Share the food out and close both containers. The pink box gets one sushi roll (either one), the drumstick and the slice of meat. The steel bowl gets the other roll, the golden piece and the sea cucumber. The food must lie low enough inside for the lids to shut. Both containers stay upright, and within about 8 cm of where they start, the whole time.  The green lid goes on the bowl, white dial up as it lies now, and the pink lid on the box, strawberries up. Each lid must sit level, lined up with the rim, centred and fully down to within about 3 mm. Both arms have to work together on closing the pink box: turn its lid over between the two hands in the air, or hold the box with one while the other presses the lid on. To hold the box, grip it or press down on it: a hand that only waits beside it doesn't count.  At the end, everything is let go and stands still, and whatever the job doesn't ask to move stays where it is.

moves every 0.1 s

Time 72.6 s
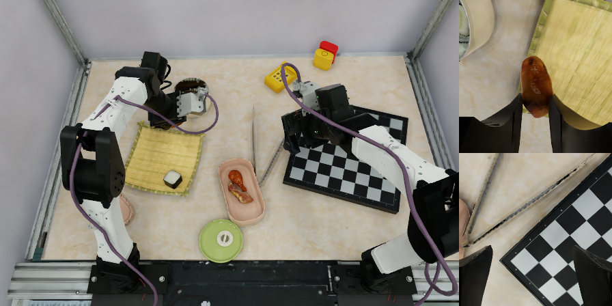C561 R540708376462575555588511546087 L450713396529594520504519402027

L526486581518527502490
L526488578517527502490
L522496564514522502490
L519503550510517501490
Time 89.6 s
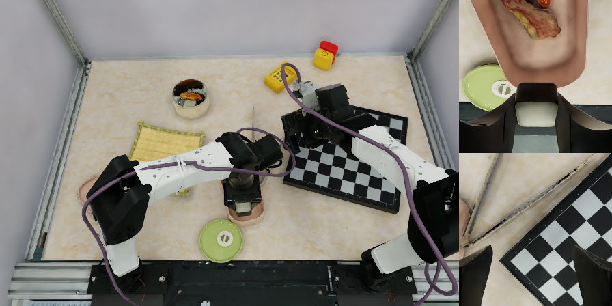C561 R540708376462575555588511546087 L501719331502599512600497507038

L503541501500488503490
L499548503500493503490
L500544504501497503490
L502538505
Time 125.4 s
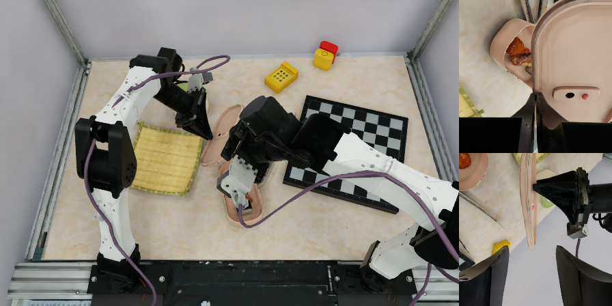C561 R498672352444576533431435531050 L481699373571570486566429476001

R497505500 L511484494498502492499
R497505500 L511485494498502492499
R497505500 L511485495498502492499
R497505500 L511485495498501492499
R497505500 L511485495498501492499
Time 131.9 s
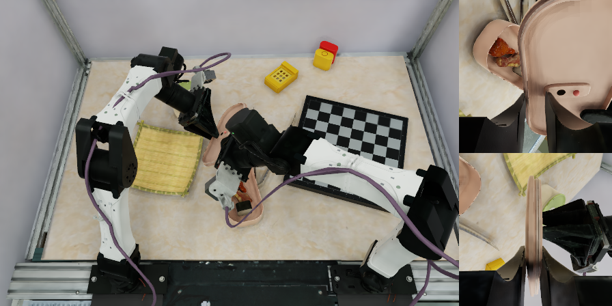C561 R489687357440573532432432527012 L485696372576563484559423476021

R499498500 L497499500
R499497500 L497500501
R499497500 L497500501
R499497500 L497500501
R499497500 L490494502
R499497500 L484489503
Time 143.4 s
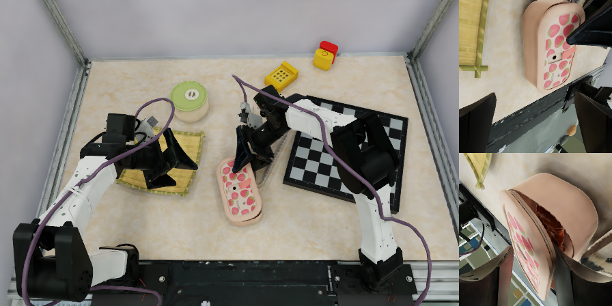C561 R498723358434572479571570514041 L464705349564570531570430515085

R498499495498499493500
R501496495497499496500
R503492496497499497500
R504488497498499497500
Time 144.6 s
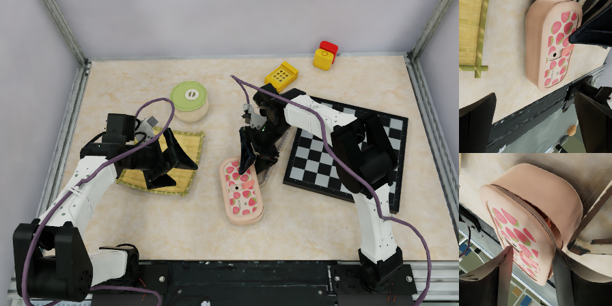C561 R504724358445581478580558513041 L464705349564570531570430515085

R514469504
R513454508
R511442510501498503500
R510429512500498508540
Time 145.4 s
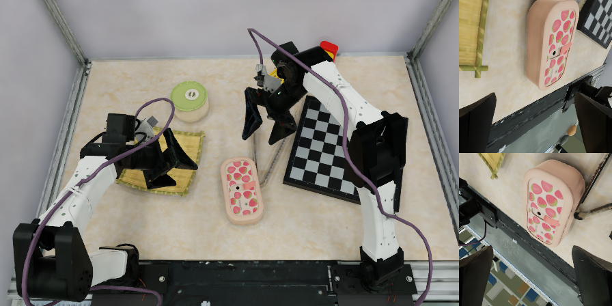C561 R511698370440579485577562516086 L464705349564570531570430515085

R502483484490496506500
R499489484491496505500
R498488487494497505500
R497489489495497505500
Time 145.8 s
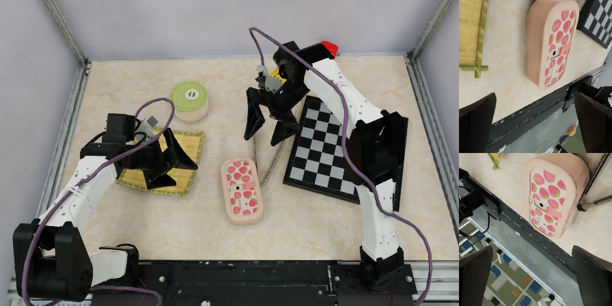C561 R512697368440578480577563514086 L464705349564570531570430515085

R497489491496498505500
R497489491496498505500
R497489491496498505500
R497489491496498505500
R497489491496498505500
R497489491496498505500
R497489492496498505500
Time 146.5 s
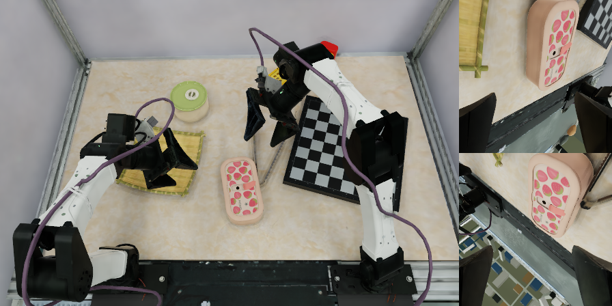C561 R511696366439576478575564513086 L464705349564570531570430515085

R498491495497499504500
R498493498
R499495500
R499496502
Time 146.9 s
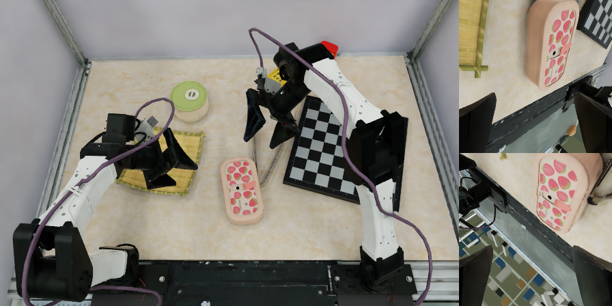C561 R511695365437574476574566512086 L464705349564570531570430515085

R499496502
R499496502
R500496502
R500496502
R500496502
R499497502
R499497503
R499497502
R500497502
R500498502
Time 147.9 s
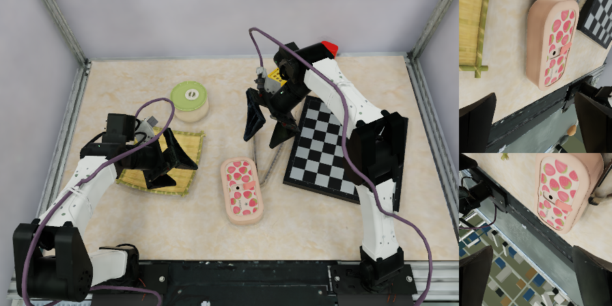C561 R511695365437574476574567512086 L464705349564570531570430515085

R500498502
R500498502
R500498502
R500498502
R499498502
R499498502
R499498501
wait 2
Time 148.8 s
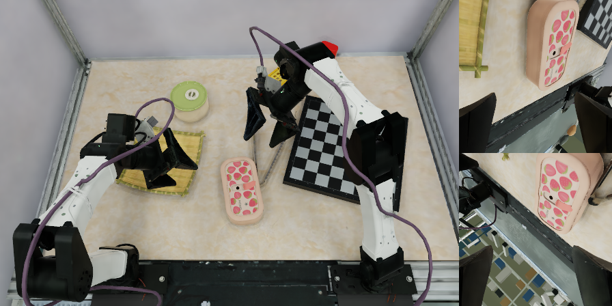C561 R511695365437574476573567513086 L464705349564570531570430515085

hold
hold
hold
hold
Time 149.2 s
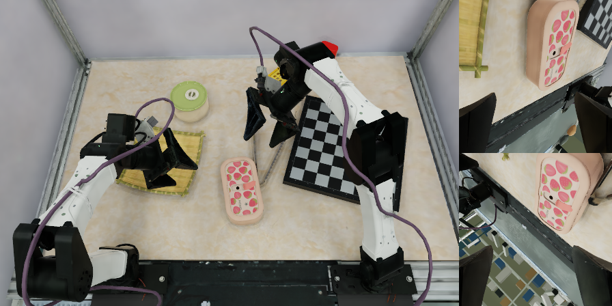C561 R511695365437574476573567513086 L464705349564570531570430515085

done
